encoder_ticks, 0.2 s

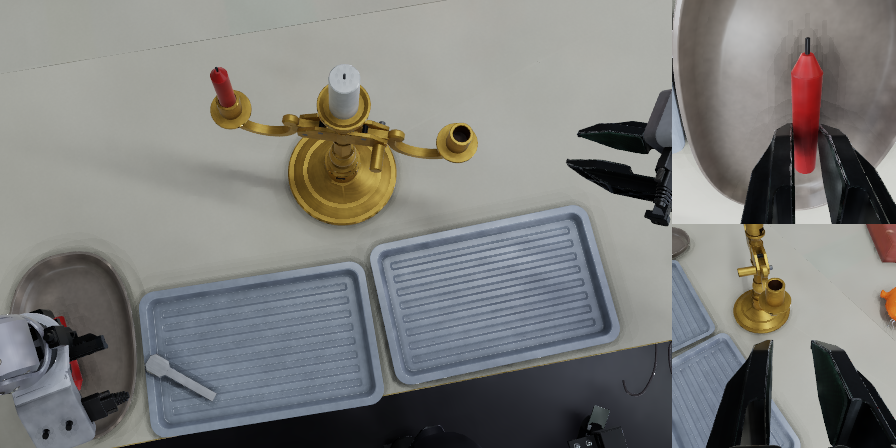R joints -34 -73 -15 -11 44 56 61, 304 -180 209, 49 71 -50, 82 -57 0, 22. L joints -73 81 -73 21 59 -64 -19, 257 294 24, 12 2 -99, -17 99 0, 13. Camera 142 50 822, 22 -4 -97, -19 -98 0
1661,1214,1879,1927,2554,2684,2738,22,1222,2972,1220,2284,2718,1319,1828,13

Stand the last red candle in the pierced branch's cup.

1661,1214,1879,1927,2554,2684,2738,23,1159,2990,1221,2302,2624,1242,1760,0
